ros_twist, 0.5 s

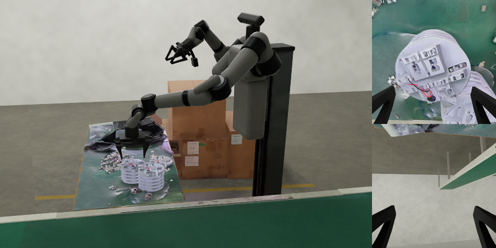R 280 -267 422, 80 -2 -60, 5 100 3, 89. L 559 79 109, 1 1 -100, -98 17 0, 88. Camera 920 1698 850, -32 -88 -34, -94 35 0

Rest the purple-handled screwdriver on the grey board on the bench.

right_twist: {linear: {x: 0.000, y: 0.000, z: 0.000}, angular: {x: 0.00, y: 0.00, z: 0.00}}
right_gripper: {position: 0.089}
left_twist: {linear: {x: -0.001, y: 0.000, z: -0.009}, angular: {x: 0.00, y: 0.00, z: 0.00}}
left_gripper: {position: 0.090}
